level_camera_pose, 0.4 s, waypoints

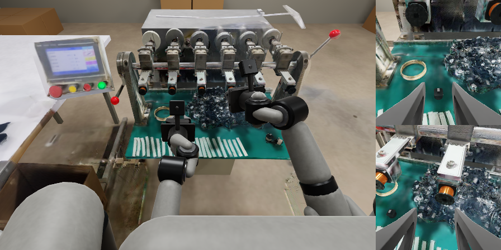R 151 364 501, -22 42 88, 97 0 24, 41. L -29 438 463, 0 21 98, 100 0 0, 30. Base. Camera 609, 0 71 70, 100 0 0
R538591375478542588597500524041 L493609366500521598600500500030 B500500500

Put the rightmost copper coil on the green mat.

R537591378488542590599501513042
